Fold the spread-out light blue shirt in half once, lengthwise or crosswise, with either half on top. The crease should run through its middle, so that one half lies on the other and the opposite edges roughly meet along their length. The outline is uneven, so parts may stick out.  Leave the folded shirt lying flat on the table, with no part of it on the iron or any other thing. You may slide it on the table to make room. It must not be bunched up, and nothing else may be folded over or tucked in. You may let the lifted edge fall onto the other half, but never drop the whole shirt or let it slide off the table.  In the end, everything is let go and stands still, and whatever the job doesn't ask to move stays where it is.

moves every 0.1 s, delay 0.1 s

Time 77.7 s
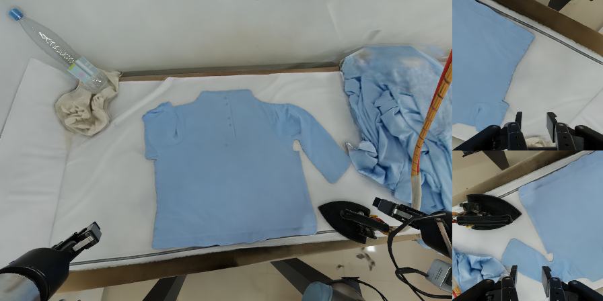C573 R603620252504593536407490537038 L429621239488593534415508448038

R493522492497510502500 L509522493497490498500
R493522492497510502500 L510522493498490497500
R492523492497511502500 L510523492498489497500
R492523491497511502500 L510523492498489497500
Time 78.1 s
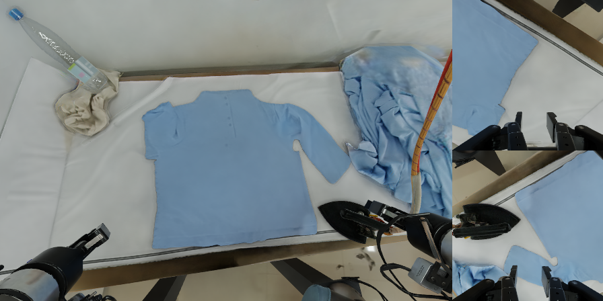C573 R601625251505594533410490543038 L431625237487594531419508442038

R493522492497510502500 L510522493498490497500
R493522492497510502500 L510522493498490497500
R493522492497510503500 L510522493497490497500
R492522492497511503500 L510522493497490497500
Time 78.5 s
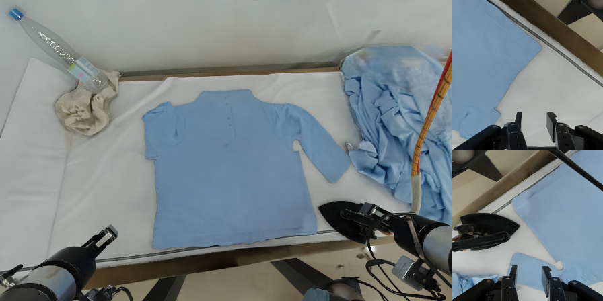C573 R599631248506595530415489552038 L434631235487595528426509434038

R492522491497511503500 L510522493497490497500
R492523491497511502500 L510522493497489497500
R493522492497510502500 L510522493498490498500
R493522492497510502500 L510522493498490498500
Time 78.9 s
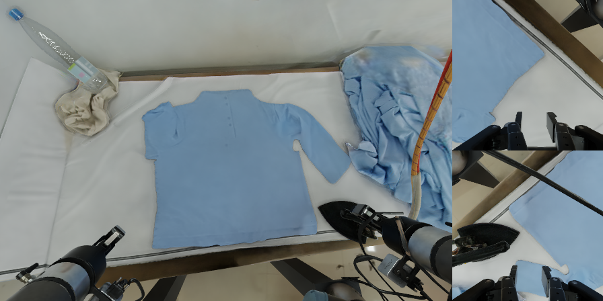C573 R598635247507596528420489559038 L436636234487596525431509428038

R493522492497510502500 L510522493498490498500
R492522492497510502500 L510522493498490497500
R492523491497511502500 L510523493497489497500
R492523491497511502500 L510523493497489497500
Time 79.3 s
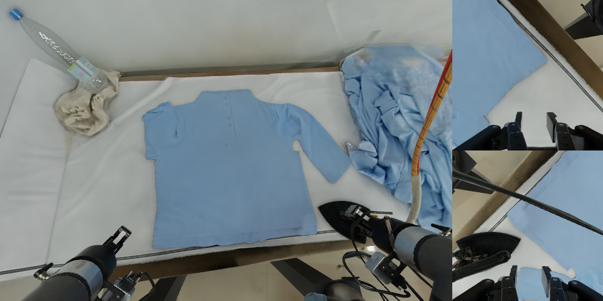C573 R596641245507597524426489567038 L438641232487597522438510422038

R493522491497510502500 L510522493497490497500
R493522492497510502500 L510522493498490497500
R493522492497510502500 L510522493498490497500
R492522492497510503500 L510522493498490497500
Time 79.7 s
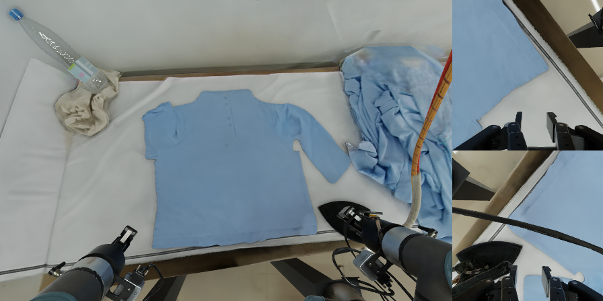C573 R594646242508597521432489573038 L441647230488597519445509417038

R492522491497511503500 L510522493498490497500
R492523491497511503500 L511523492497489497500
R493522492497510502500 L510522493497490497500
R493522492497510502500 L510522493497490497500
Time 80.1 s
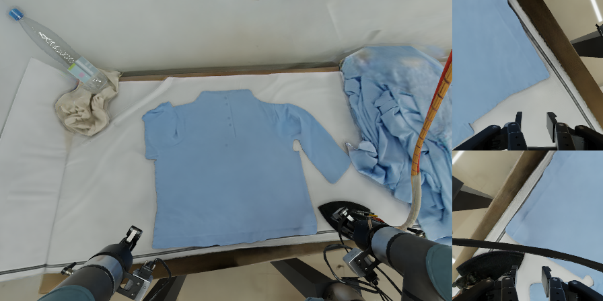C573 R592651240507598518439490579038 L443652229489598516453509412038

R493522492497510502500 L510522493497490497500
R492522491497510502500 L510522493498490497500
R492522491497511502500 L510522492498489497500
R492523491497511502500 L510523492498489498500
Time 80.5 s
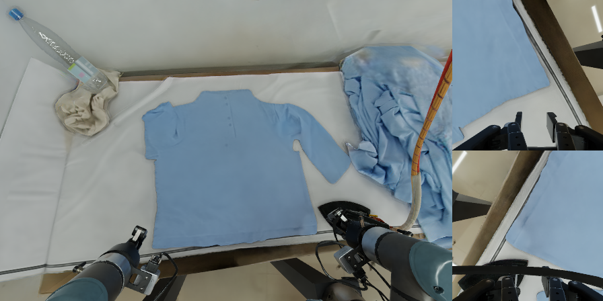C573 R591656239507599516446491583038 L445656227490599514460509409038

R492522492497510502500 L510522493498490498500
R492522492497510502500 L510522493497490498500
R492522492497510502500 L510522493497490497500
R492522491497510502500 L510522493497490497500
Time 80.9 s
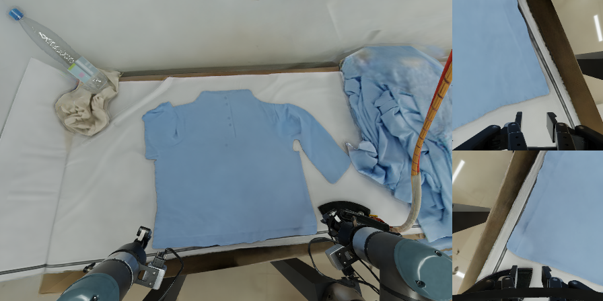C573 R588662237506599512454492588038 L448662226491599511469507405038

R493522491497511502500 L510522492497490497500
R493523491497511502500 L510522492498490497500
R493522491497510502500 L510522493498490497500
R492522491497510503500 L510522493498490497500
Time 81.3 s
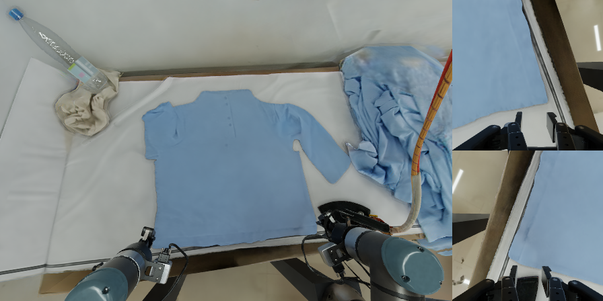C573 R587667234506599509462494592038 L450667224493599508477506403038

R492522491497510503500 L510522493498490497500
R492522492497510503500 L510522493497490497500
R492521492498510502500 L510522493497490497500
R492520492498510502500 L509521493497490498500
